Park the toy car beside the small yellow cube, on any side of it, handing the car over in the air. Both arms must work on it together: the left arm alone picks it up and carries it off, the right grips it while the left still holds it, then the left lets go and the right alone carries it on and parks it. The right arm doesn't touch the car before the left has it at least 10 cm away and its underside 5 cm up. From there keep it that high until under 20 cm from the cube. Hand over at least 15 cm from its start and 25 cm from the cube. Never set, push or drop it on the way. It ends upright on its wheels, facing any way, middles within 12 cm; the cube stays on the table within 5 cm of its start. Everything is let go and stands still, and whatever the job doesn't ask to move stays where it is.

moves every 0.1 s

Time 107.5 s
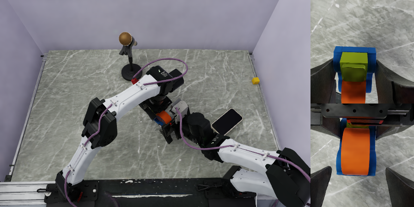C560 R515719354436540565571500570087 L504721364481597517571501571058

R486485513504500504500
R488484511504500504500
R490484509504500504500
R491483508504500504500
R492483507504500504500
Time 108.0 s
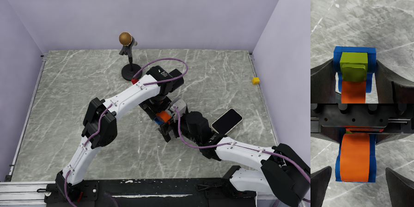C560 R514719356435539565571500570087 L504721364481597517571501571058

R493484507503500503500
R493485506503500503500
R494487505502500503500
R496493503
R499499501
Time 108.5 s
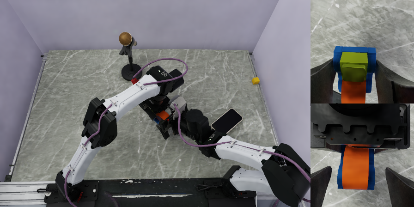C560 R512716358434535566571500570087 L504721364481597517571501571058

R499501500
R500500499
hold
hold
R500499499500500500460
R500499500500500500460
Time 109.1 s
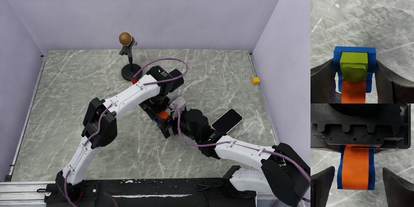C560 R512716358434536566571500570067 L505721365481597517571501571058

R500500500500500500460
R500499500500500500460
R500499500500500500460
R500499500500500500460
hold
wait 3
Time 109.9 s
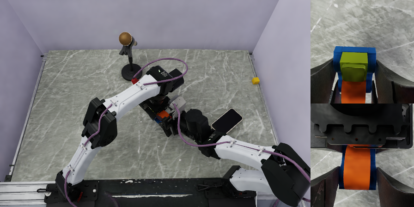C560 R512716358434536566571500570057 L505721365482597517571501571058

L500500499500500500531
L500500499500500500531
L500500499500500500529
hold
hold
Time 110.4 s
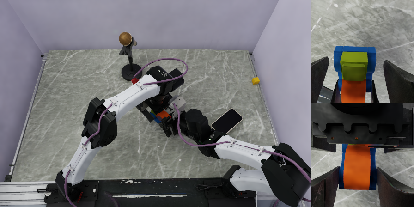C560 R512716357434536566571500570057 L505721365482597517571501571087

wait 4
R503499497 L491500508
R506499494 L484500516
R511500489 L475500525
R515506484 L467500534
R527515489497503497490 L466499535
R538524494495507495490 L470497531
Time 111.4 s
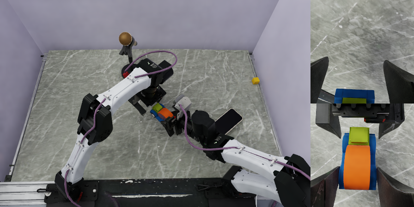C560 R515708356433528569572500570057 L495720373481597516569502573087

R545528506494511494490 L481496521500503501500
R548528515493513495490 L490495515500504500500
R543528516494512495490 L496495511501504500500
R541528516493510495490 L496500508
R539527515494509495490 L495504505
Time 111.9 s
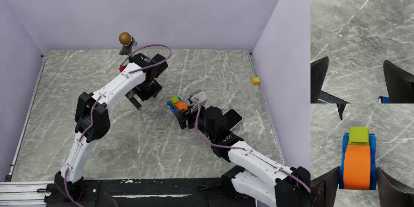C560 R531709365448530580584501554057 L492718377483597518571500571087

R540525517494508496490 L495504505
R531524512494505496490 L495504505
R529522512495505497490 L496504505
R528517515496505497490 L496504505
R532514520497506498490 L496504504
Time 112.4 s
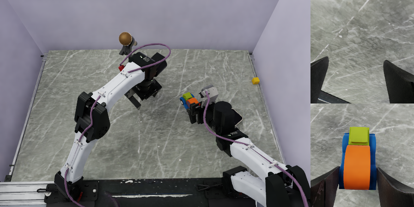C560 R545714372460535584590501543057 L492717378483597519571499570087

R527509518499505498490 L497506502
R526501521501505499490 L498508500
R525496524503505500490 L499508499
R531496529503507500490 L500507500
R527498524502506500490 L500504500
